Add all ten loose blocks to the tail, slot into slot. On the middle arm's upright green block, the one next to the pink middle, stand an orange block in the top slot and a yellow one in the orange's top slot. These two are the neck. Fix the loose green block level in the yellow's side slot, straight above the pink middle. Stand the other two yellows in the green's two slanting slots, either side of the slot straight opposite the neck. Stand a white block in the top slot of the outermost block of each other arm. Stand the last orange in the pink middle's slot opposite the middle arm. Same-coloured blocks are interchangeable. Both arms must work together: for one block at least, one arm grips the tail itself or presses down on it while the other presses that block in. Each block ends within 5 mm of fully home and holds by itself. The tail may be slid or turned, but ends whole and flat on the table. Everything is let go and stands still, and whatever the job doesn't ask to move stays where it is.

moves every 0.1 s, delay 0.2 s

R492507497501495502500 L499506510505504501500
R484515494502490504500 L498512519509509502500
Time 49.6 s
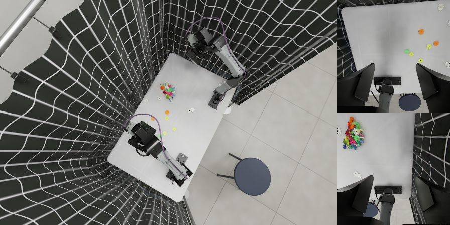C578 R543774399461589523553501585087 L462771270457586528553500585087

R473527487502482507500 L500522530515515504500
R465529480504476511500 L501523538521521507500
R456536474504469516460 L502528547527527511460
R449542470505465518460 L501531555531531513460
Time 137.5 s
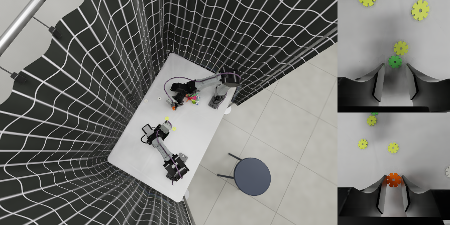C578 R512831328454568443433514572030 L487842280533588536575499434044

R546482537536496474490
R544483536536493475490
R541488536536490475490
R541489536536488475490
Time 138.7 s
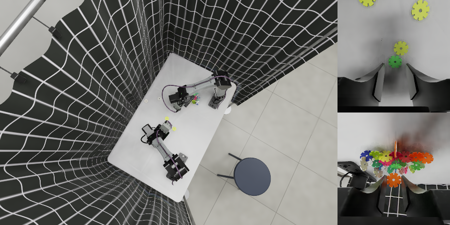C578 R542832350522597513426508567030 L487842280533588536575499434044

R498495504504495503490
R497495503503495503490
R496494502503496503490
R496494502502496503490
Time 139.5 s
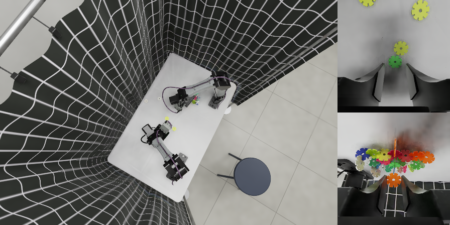C578 R543833351523596518423506564030 L487842280533588536575499434044

R498496500
R498497500
hold
hold
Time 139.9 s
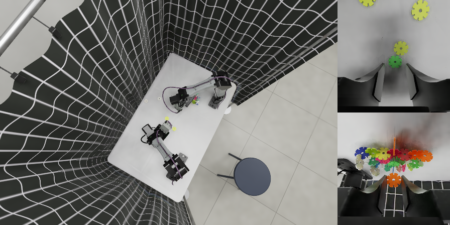C578 R542832351521596518423505563030 L487842280533588536575499434044

hold
R499503500501500500490
R500506500
R500509500502499500490
R501509500
R500512499
R499514499
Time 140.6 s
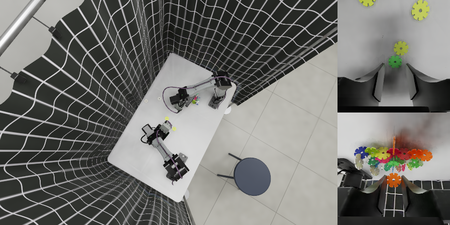C578 R543832352521596519423504563030 L487842280533588536575499434044

R498514498
R498513498
R497511498
R497510498
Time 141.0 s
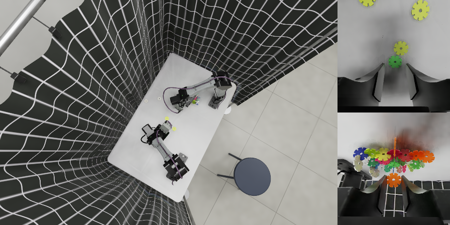C578 R543833352521596520422504563030 L487842280533588536575499434044

R498509498
R498509498
R499509498
R499508499
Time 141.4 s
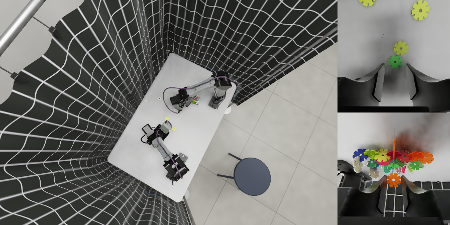C578 R543834352520596520422503563030 L487842280533588536575499434044

R500507499
R500504500
hold
hold
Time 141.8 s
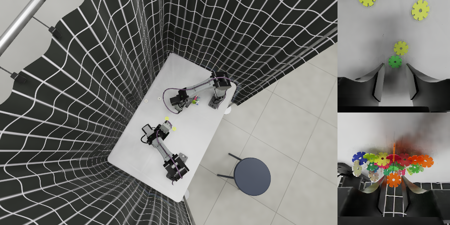C578 R542836351520596520422504562030 L487842280533588536575499434044

hold
R501500500
R501501499
R501502499
R501504499
R500504500
R500504500
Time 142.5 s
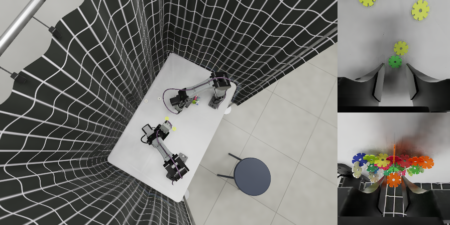C578 R543836351521596520422504563030 L487842280533588536575499434044

R499503500
hold
hold
hold
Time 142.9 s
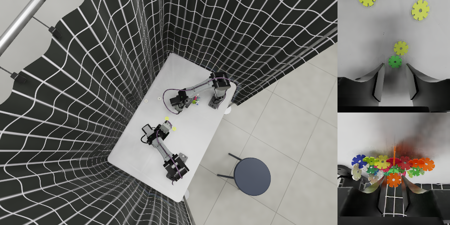C578 R543837351521596520422504563030 L487842280533588536575499434044

hold
R500501500
R500502500
R500502500
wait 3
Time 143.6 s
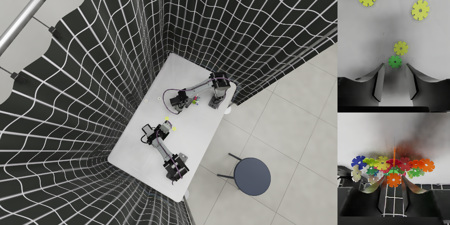C578 R543838351521596521422503563030 L487842280533588536575499434044

R500502500
R500503500
R500504500
R499504499
R498507497498500501490
R496510495497501502490
R493516491494501503490
R490521487492501505490
R488524485491502505490
R486528482490502506490
R486527483490502506490
R487526483490502505490
R491516489493501503490
R496509495496500502490
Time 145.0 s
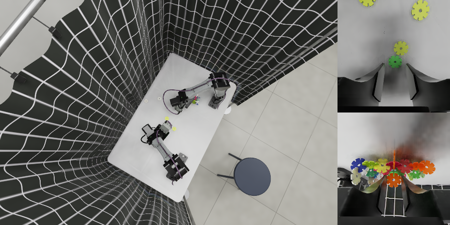C578 R542839351520596521422503563030 L487842280533588536575499434044

R498503498498500501490
R501498502500500499490
R500498501
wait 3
R500497500
R500495499
R499495499499500500515
R500495499499500500515
R500495499499500500514
R500495499
R500495499
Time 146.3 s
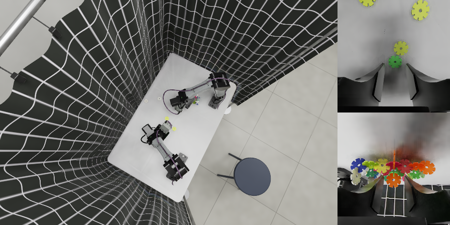C578 R542839351520596521422503563044 L487842280533588536575499434044

R500495499
R499495499
R500490499
R500486498500500499500
R499479497
R499474496
R496471495502502503500
R494470495503504506500
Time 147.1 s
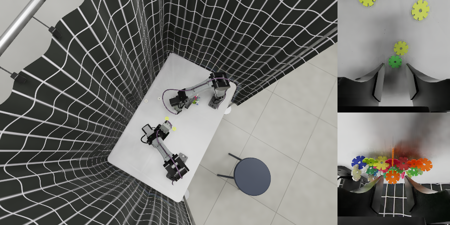C578 R541835351520596521422503563044 L487842280533588536575499434044

R480474496505508515500
R466477499508511523500
R448481500510516532500
R432484500510519539500
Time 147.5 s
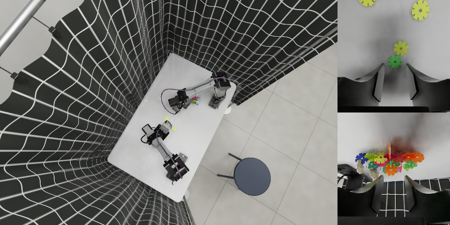C578 R536829349513597523426494567044 L487842280533588536575499434044

R422486499508522545500
R418489498507524547500
R419494498505525548500
R419496497503525548500
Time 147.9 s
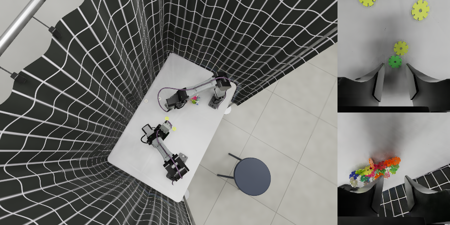C578 R520826349485594531447466577044 L487842280533588536575499434044

R420495497501525549500
R421495497499526549500
R423495497497526549500
R425496497496526549500
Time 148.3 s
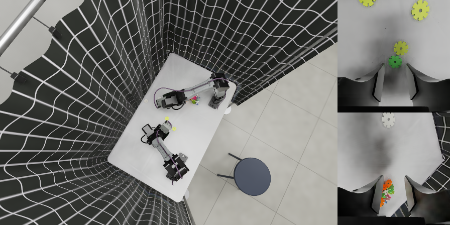C578 R500826348458582540482450584044 L487842280533588536575499434044

R427495498494526550500
R429495498492526551500
R432495498491525551500
R433496499489525550500
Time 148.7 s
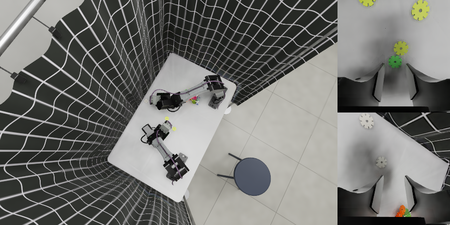C578 R482828348440563549521454586044 L487842280533588536575499434044

R440497499489523547500
R443494499489521544500
R448489498490518541500
R452487498490515538500
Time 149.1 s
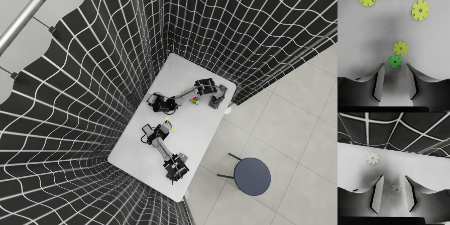C578 R468836348433546558551471581044 L487842280533588536575499434044

R464490499492512530500
R474496500494509523500
R481492501496506518500
R485488501497505515500
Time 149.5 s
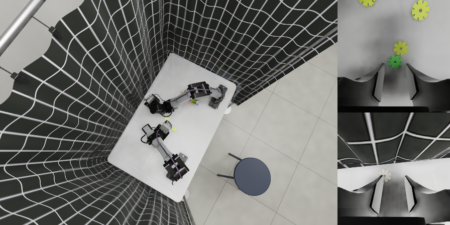C578 R459839347430535563563488577044 L487842280533588536575499434044

R486485501498504514500
R488486501498504512500
R489487501498504511500
R490489501499503510500
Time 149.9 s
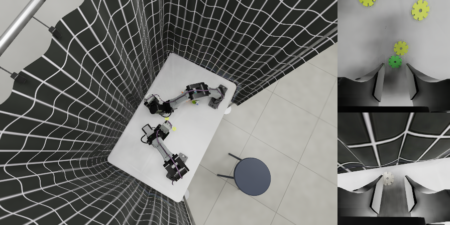C578 R458839347430533563564491576044 L487842280533588536575499434044

R491490501499503509500
R492491500499502507500
R494493500499501505500
R496495499499500503500
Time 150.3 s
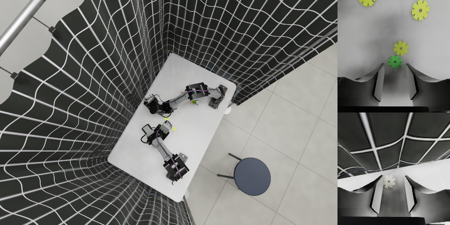C578 R456837347430529565567495574044 L487842280533588536575499434044

R499498500
hold
hold
hold
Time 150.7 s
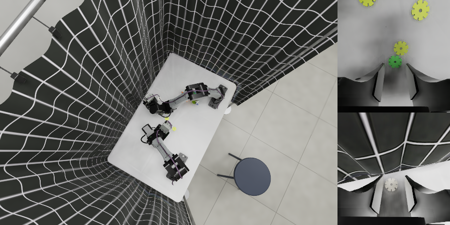C578 R455836347429527565567498574044 L487842280533588536575499434044

R501506496
R500510492
R500515493
R500518494
R500515495
R500511495
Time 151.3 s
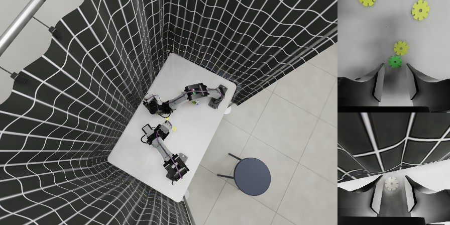C578 R455840347429528565567497574044 L487842280533588536575499434044

R500509495
R502509496500498500500
R503511496500498498500
R505513496501498497500
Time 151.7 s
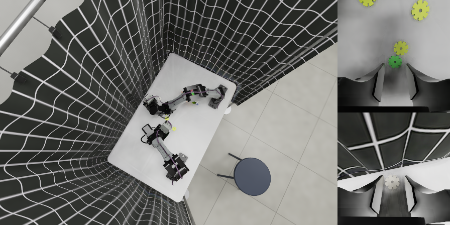C578 R455842347429527565567498574044 L487842280533588536575499434044

R506514496501498496500
R506513497501498496500
R506511497501498496500
R506510496501498496500
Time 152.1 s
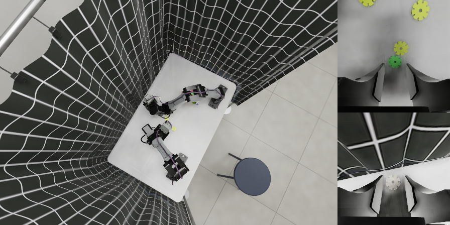C578 R454843347429527565567499574044 L487842280533588536575499434044

R506510496501498496500
R506511496501498496500
R506510497501498496500
R505510498501498497500
R505509499501499497500
R505509499501499496500
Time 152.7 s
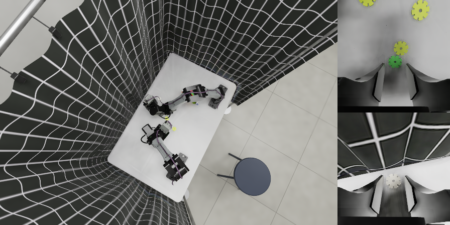C578 R455843346429527565567499574044 L487842280533588536575499434044

R504509499501499496500
R504509499501499496500
R504509499501499496500
R504508499501499496500
R504508499501499496500
R504507499501499496500
R503507499501499496460
R503507499501499496460
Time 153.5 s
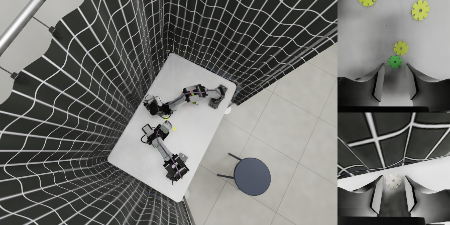C578 R455843346428526565567500574044 L487842280533588536575499434044

R503507501501499496471
R503507503501499496471
R503507503501499496471
R498491503500501503490
R492474503499503509490
R494470503499502508490
R496466503499502506490
R497459503499501503490
R499451503499500499490
R515449506498497490490
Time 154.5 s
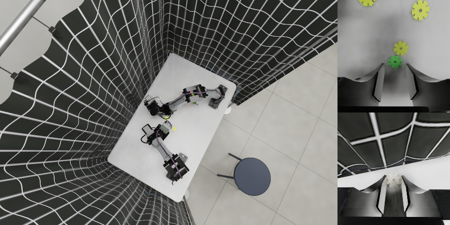C578 R455843345428527564567499575030 L487842280533588536575499434044

R528447509495495483490
R547446513491495476490
R561452518487496470490
R570464522484499465490
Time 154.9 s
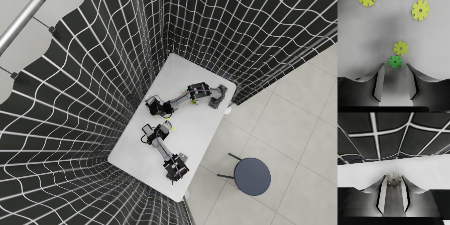C578 R464836345432543559559484579030 L487842280533588536575499434044

R573474525481501462490
R569476521478503463490
R566471516475505466490
R563466513473508469490
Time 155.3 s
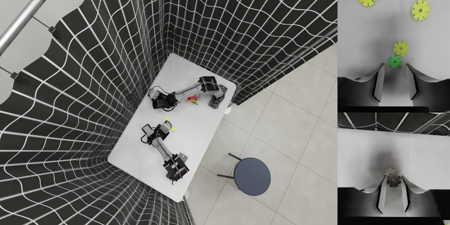C578 R486834351457576549547472584030 L487842280533588536575499434044

R562465511471510471490
R560468511471513473490
R559473511470514473490
R552479509473514476490
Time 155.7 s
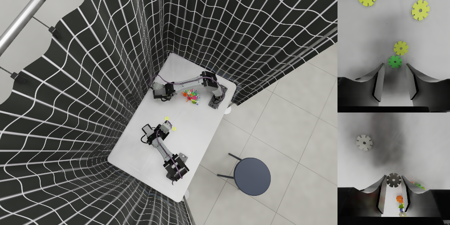C578 R504832355492595529545477586030 L487842280533588536575499434044

R545485508475513479490
R536492506479512483490
R529495506482511487490
R522499505487508491490
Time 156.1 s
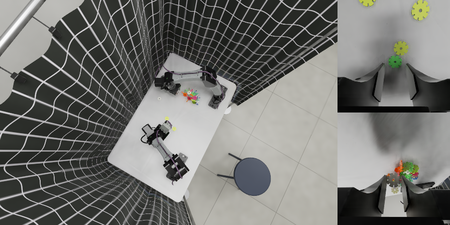C578 R519831359520598505553485583030 L487842280533588536575499434044

R518502505491506493490
R511499503494504496490
R505495503497503499490
R501491504498502501490
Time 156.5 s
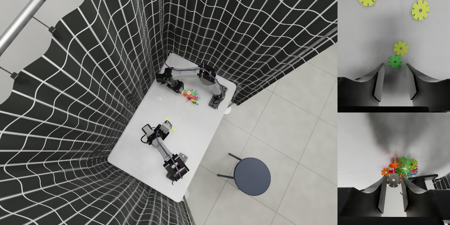C578 R525834360529595494557488581030 L487842280533588536575499434044

R501490505
R501490505
R501490505
R500491505
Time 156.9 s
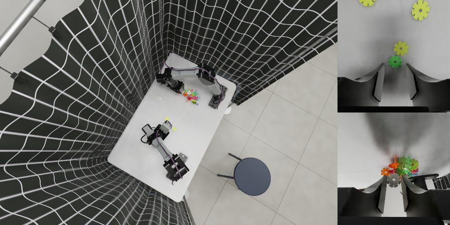C578 R525834360530595492557489581030 L487842280533588536575499434044

R500491503
R499492502
R497492501
R496493501501500503490
